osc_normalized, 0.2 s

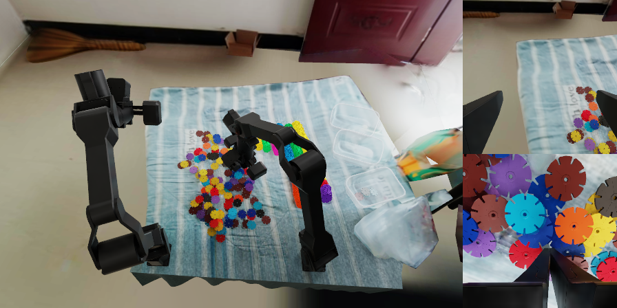R 326 -23 11, 1 1 -100, 82 57 1, 0. L 333 296 299, 78 -2 -63, -2 -100 1, 86. Camera -184 8 862, 55 2 -83, 3 -100 0

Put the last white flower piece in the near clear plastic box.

[-0.031, -0.017, -0.007, -0.005, 0.013, -0.001, 1.00, 0.000, 0.000, 0.000, 0.000, 0.000, 0.000, -1.00]
